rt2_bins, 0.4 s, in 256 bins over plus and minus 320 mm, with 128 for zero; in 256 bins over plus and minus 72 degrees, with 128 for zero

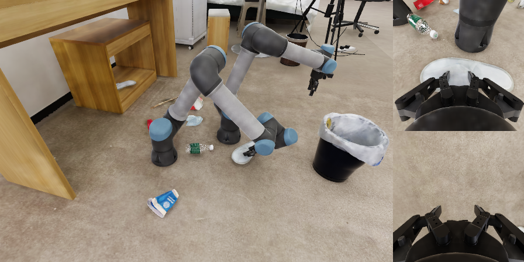R 0 -832 182, 1 3 -100, -75 67 2, 85. L -184 -229 34, 60 25 -76, 39 -92 1, 50. Camera -853 399 885, 71 -32 -63, -41 -91 0

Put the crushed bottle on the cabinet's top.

0 128 128 128 128 128 128 0 127 127 128 128 128 128 105
